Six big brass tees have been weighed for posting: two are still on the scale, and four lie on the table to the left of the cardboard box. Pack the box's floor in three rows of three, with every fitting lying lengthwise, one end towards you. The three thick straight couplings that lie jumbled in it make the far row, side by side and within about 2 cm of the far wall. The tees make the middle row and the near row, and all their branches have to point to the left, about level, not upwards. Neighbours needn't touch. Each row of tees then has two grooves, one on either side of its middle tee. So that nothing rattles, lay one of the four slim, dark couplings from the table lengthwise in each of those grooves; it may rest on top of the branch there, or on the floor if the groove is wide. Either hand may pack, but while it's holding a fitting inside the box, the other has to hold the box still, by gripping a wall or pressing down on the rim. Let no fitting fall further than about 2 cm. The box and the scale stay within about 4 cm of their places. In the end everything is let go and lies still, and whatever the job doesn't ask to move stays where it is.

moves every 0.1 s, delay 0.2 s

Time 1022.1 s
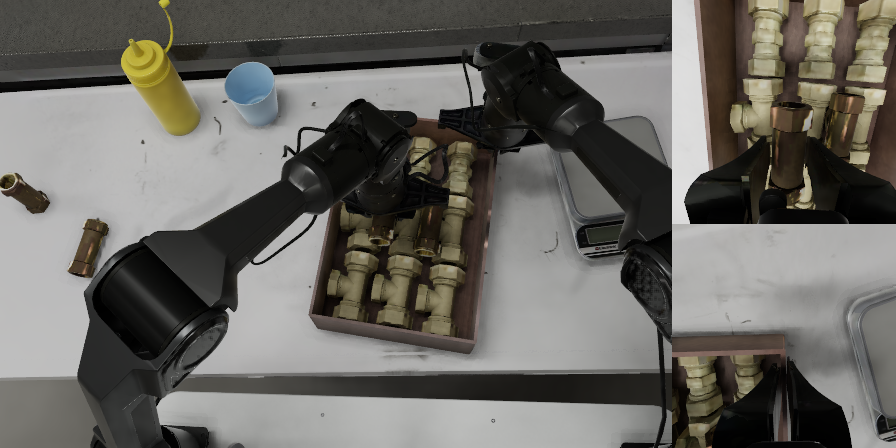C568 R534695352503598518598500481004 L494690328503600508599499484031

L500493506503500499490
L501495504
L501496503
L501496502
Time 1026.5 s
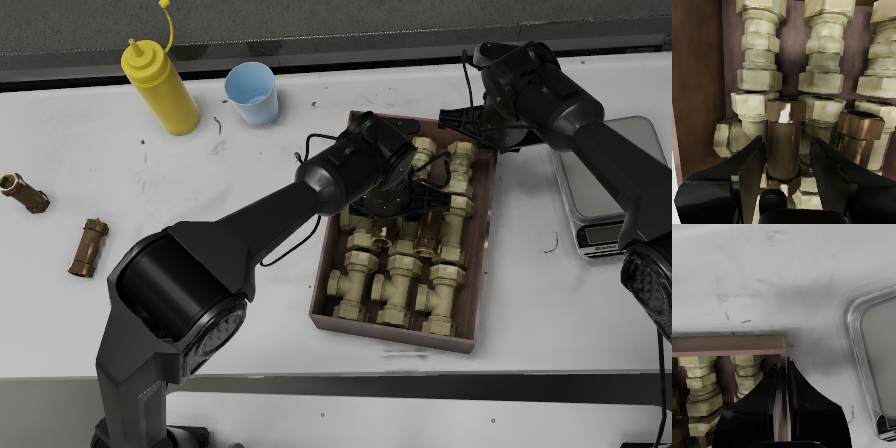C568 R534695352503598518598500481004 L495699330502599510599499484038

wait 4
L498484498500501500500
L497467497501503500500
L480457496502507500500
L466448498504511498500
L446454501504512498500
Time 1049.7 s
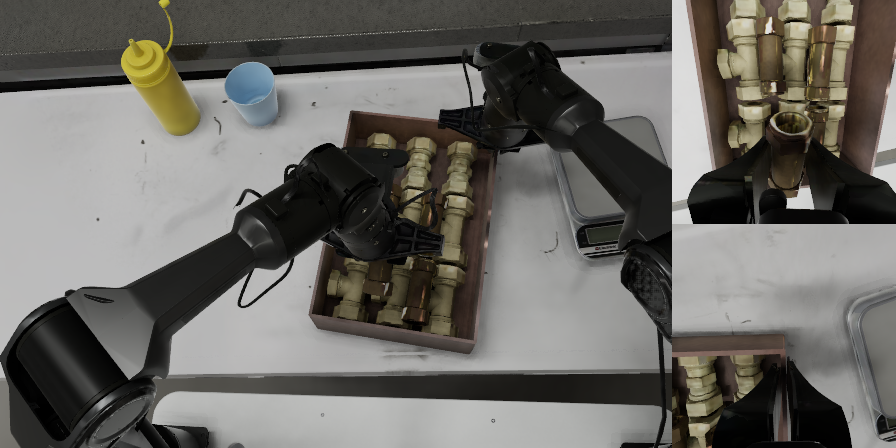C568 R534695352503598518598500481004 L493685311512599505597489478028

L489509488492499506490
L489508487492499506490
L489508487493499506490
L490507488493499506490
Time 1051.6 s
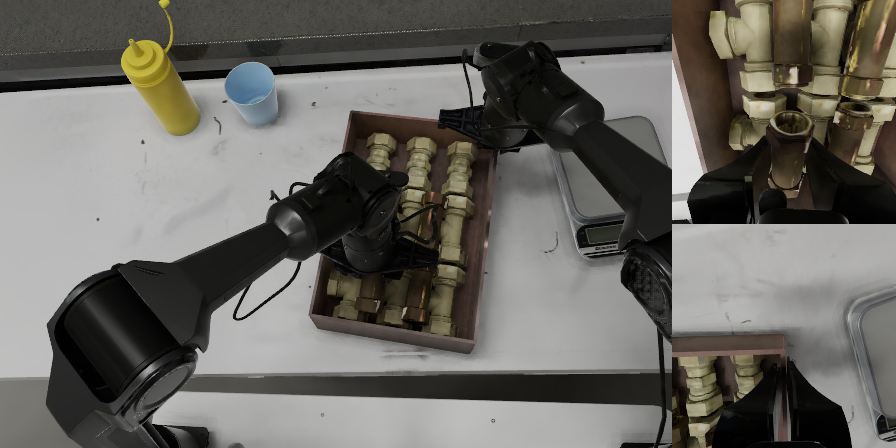C568 R534695352503598518598500481004 L490697307499600492598499480028

L503502502
L503501502
L503501502
L503501502
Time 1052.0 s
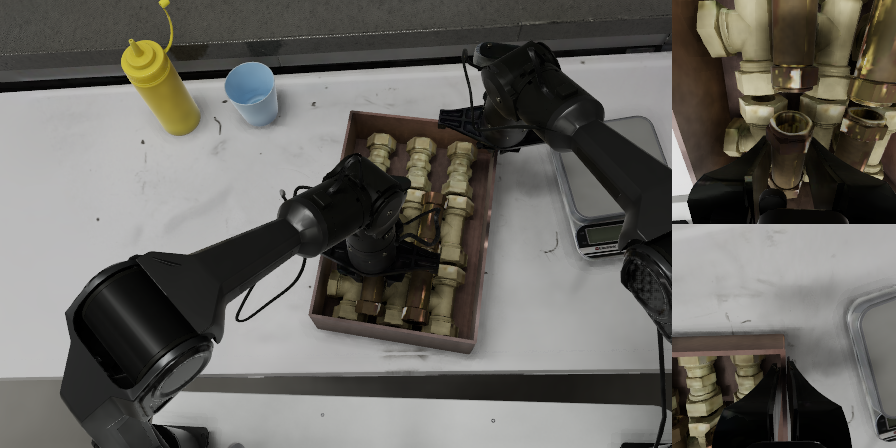C568 R534695352503598518598500481004 L490698307499600491598500480028

L502501501
L501500501
hold
hold
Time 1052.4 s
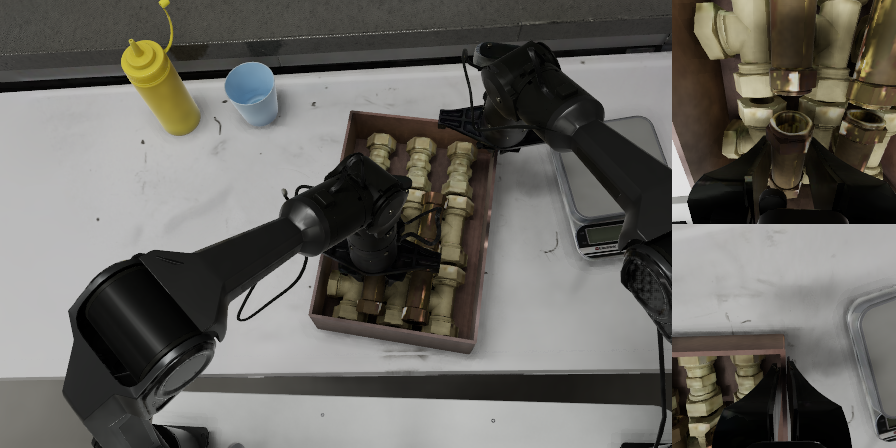C568 R534695352503598518598500481004 L490698308499600491598500480028

L500500501501500500514
L500500500501500500509
L500500500501500500507
hold
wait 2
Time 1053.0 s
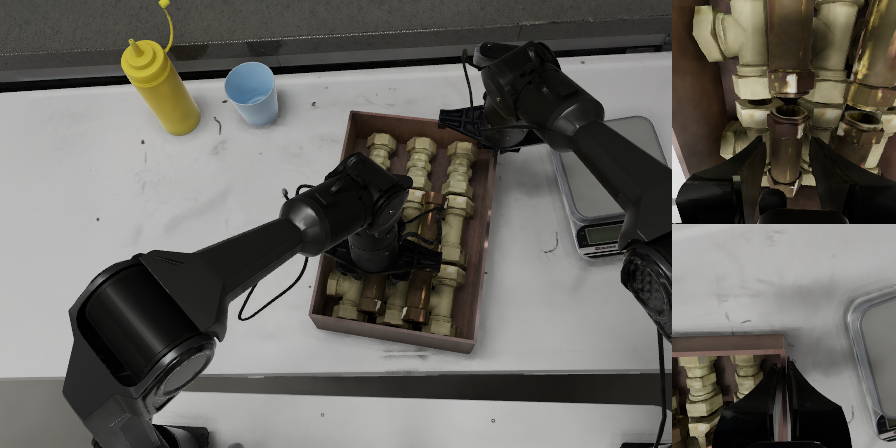C568 R534695352503598518598500481004 L491698308499600492598499480037

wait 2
L498483502504500499500
L498467504508500498500
L497448510521499497500
L495437514532498496500
L495441516536497495500
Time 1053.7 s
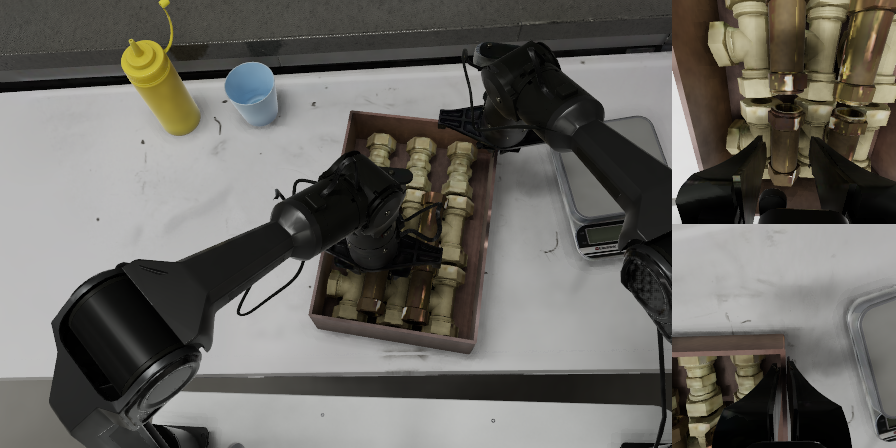C568 R534695352503598518598500481004 L491692309502600499598498480037

L496449518536497495500
L498471515524498497500
L501487512513499498500
L502497509506501500500
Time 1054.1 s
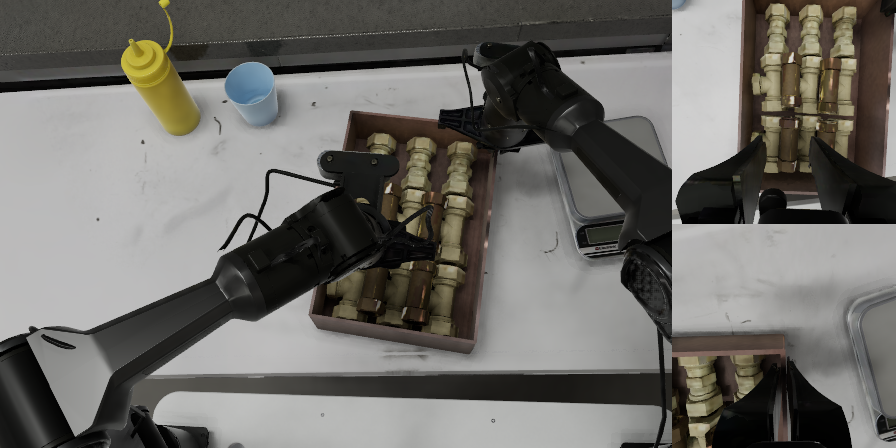C568 R534695352503598518598500481004 L489673312507594534598500482037

L503500507504502500500
L503500507503502500500
L503500507503501500500
L503500506
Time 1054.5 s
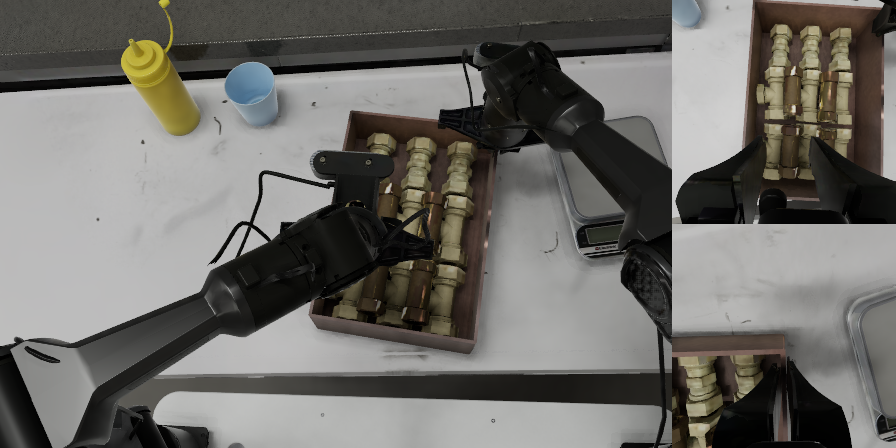C568 R534695352503598518598500481004 L489671313507592540599500483037

L502500505
L502501503
L502501502
hold
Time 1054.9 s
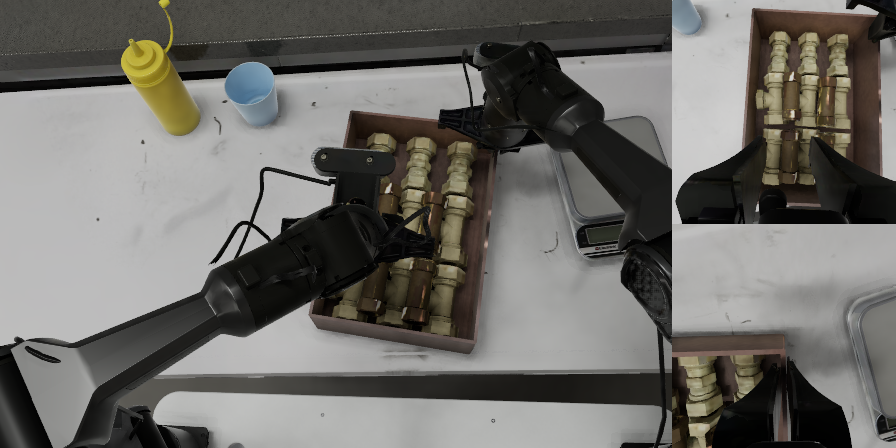C568 R534695352503598518598500481004 L489671314507591542598500482037

hold
hold
hold
hold
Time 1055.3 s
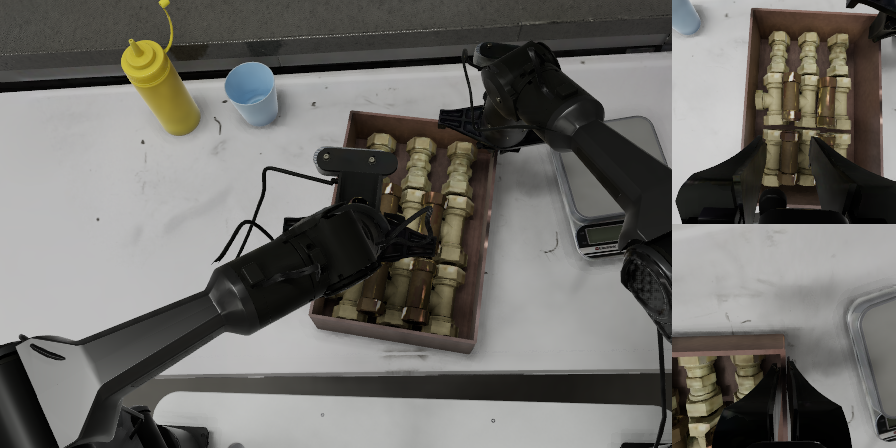C568 R534695352503598518598500481004 L489671314507591542598500482037

hold
hold
R500500500500500500524 L499500500500500500540
R500500500500500500524 L499500500500500500540
R500500500500500500517 L499500500500500500540
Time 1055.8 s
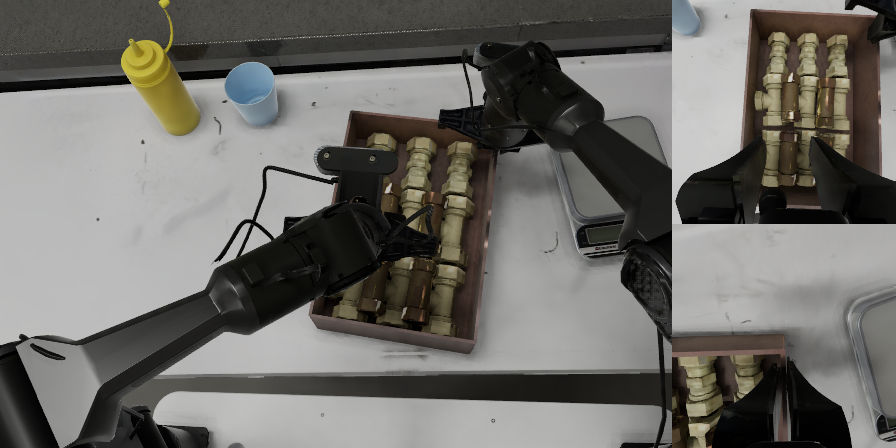C568 R534695352503598518598500481007 L490671315508591542598500482044

L499500500500500500528
L499500499500500500515
L499500499500500500505
hold
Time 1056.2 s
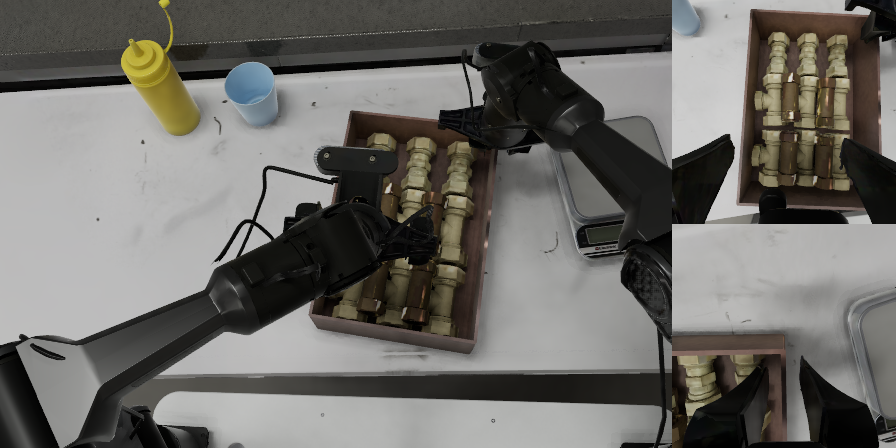C568 R534695352503598518598500482027 L490671315508591542598500482096

hold
hold
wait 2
R503481498501501500500
R507463495503500501500
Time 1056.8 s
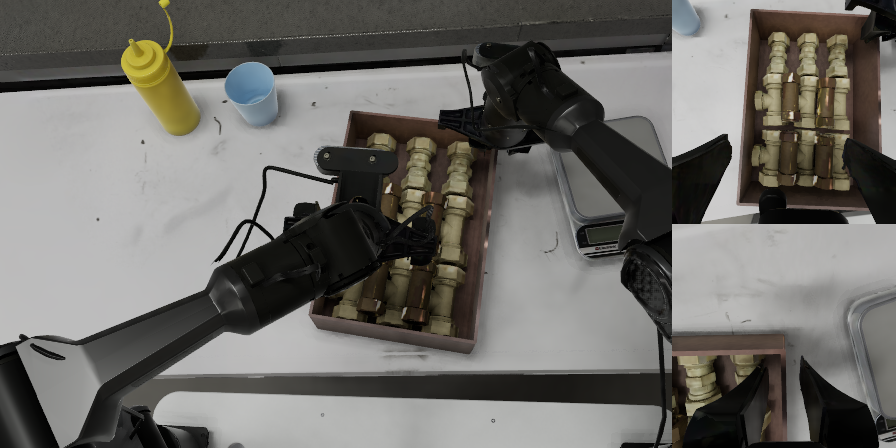C568 R534695352503598518598500482027 L490671315507591542598500482099

R514450494506500502500
R520445496509500503500
R516465498507500503500
R509486498503499501500
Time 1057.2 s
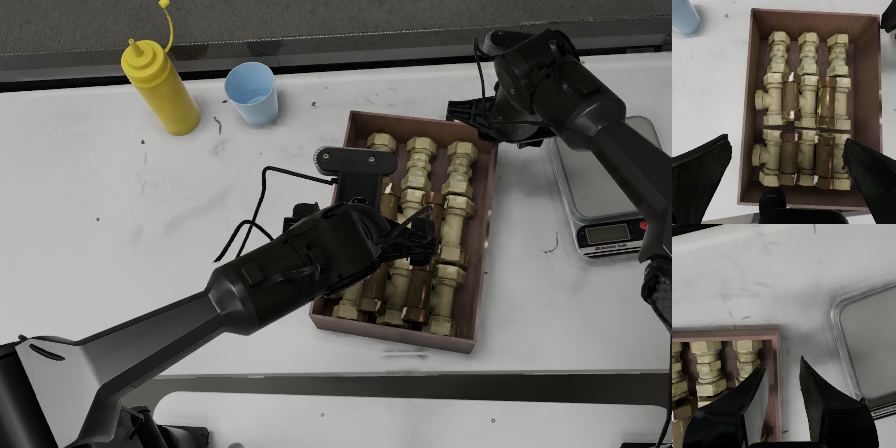C568 R537684350503598521598502481027 L489671314507591542598500482099

R502499499
R499503500
R499502501
R499502501
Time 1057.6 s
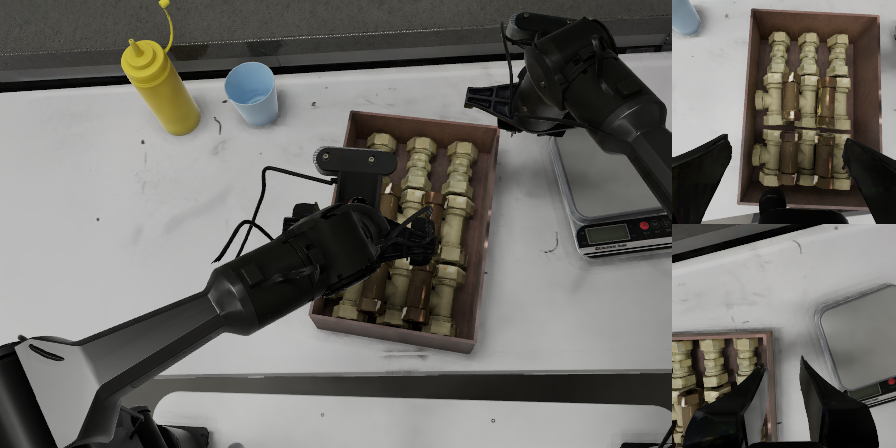C568 R540677349502597526598504480027 L489671314507591542598500482099

R499501501
R499501502
R498501502
R499501502
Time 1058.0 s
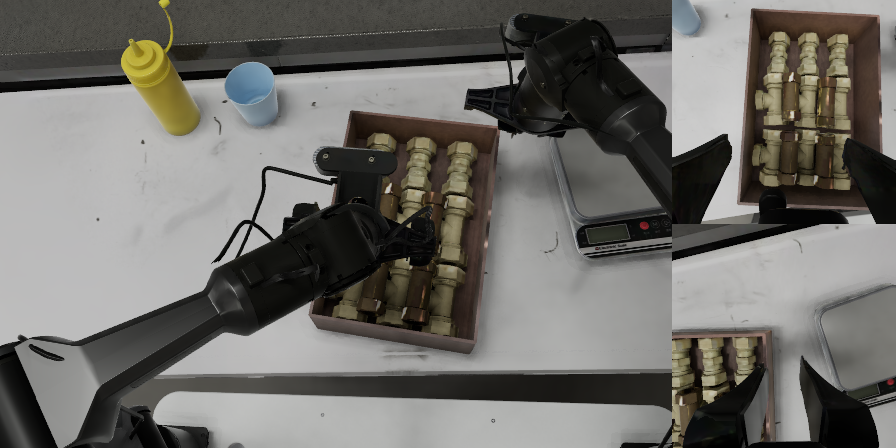C568 R540677349502597525598503482027 L489671314507591542598500482099

R499500502
hold
hold
hold
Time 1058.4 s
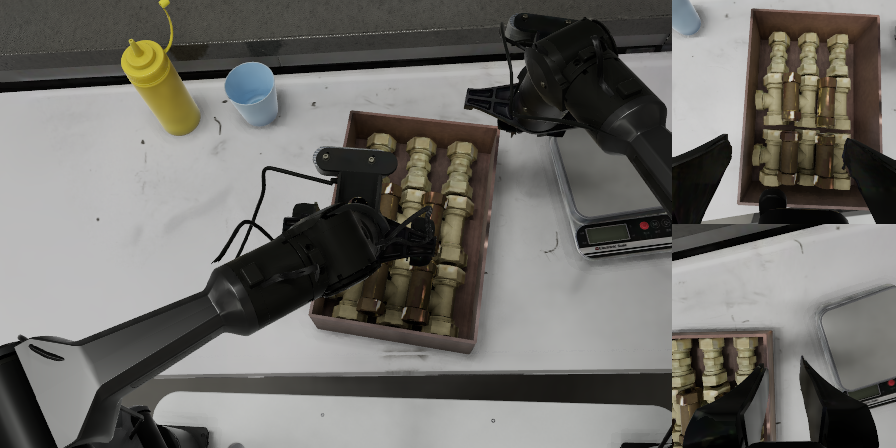C568 R540677349501597525598504482027 L489671314507591542598500482099

hold
hold
hold
hold
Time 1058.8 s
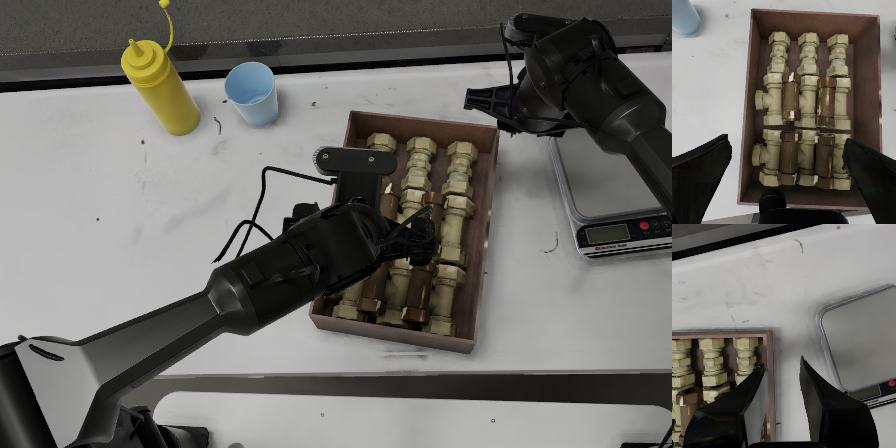C568 R540678349501597525598504482027 L489671314507591542598500482099

hold
hold
hold
hold
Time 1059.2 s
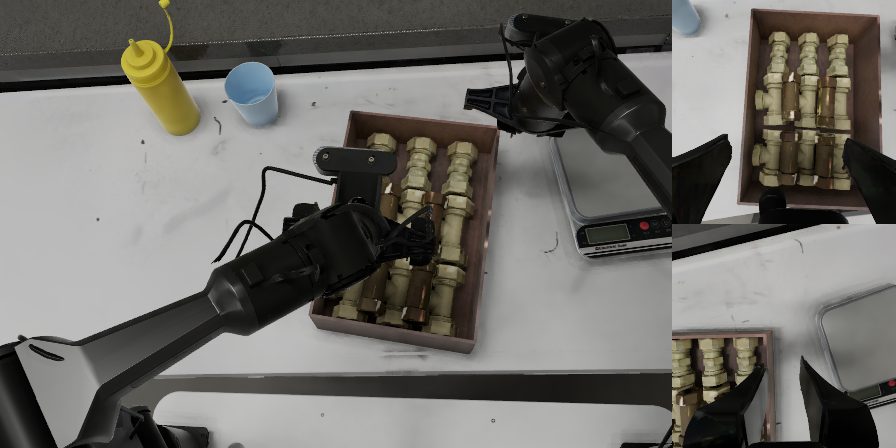C568 R540678349501597525598504482027 L489671314507591542598500482099

hold
hold
hold
hold
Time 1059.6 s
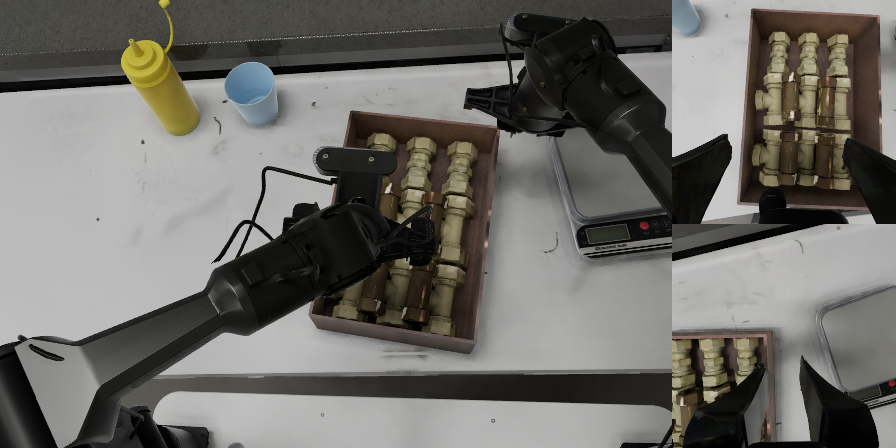C568 R540678350501597525598504482027 L489671314507591542598500482099

done
